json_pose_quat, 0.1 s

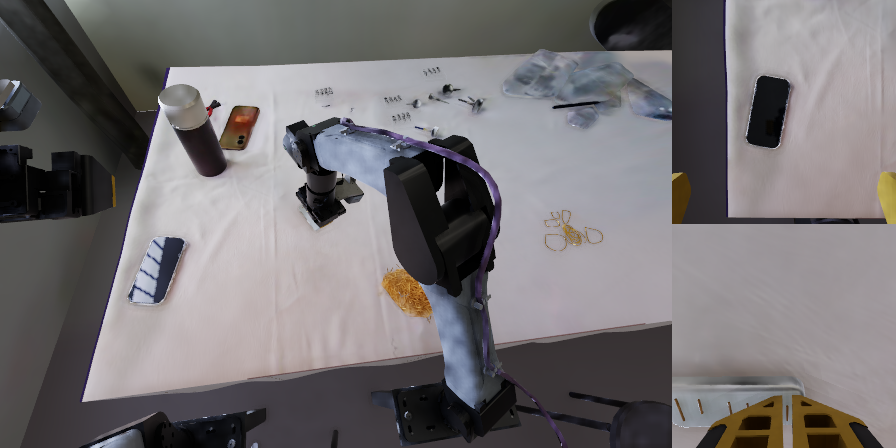R 397 -34 23, 0 0 -100, -89 -45 0, 0. L 278 281 312, 44 0 -90, 1 -100 0, 93. Camera 57 3 584, 50 -11 -86, -12 -99 6
{"right": {"position": [0.397, -0.034, 0.023], "rotation": [0.001, -0.851, 0.524, 0.000], "gripper": 0.000}, "left": {"position": [0.278, 0.281, 0.312], "rotation": [0.000, -0.974, -0.005, -0.228], "gripper": 0.093}}

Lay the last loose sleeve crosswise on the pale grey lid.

{"right": {"position": [0.396, -0.035, 0.021], "rotation": [-0.002, -0.852, 0.524, 0.004]}, "left": {"position": [0.277, 0.281, 0.312]}}
